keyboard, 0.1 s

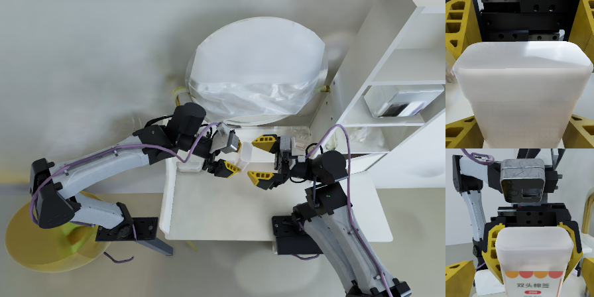R 78 552 286, -98 -12 17, 17 0 99, 85. L 38 585 298, 90 39 -18, -18 -3 -98, 58. Camera 878, -1 87 50, 100 1 0

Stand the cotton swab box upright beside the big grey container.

R> a2 x1 L> x21
